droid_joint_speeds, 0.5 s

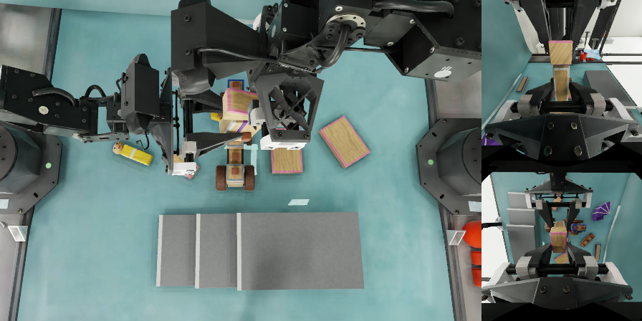R joints -4 8 -14 1 84 -7, 29 -23 269, 0 23 -97, 100 5 1, 31. L joints 4 -6 48 0 -29 1, 28 14 200, 6 -97 -23, -100 -6 -1, 31. Camera -131 8 668, 21 -1 -98, 0 -100 1

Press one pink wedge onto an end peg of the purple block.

[0.00, 0.00, 0.03, 0.00, -0.04, 0.00, 1.00, 0.00, 0.01, 0.00, 0.01, -0.01, 0.00, 1.00]
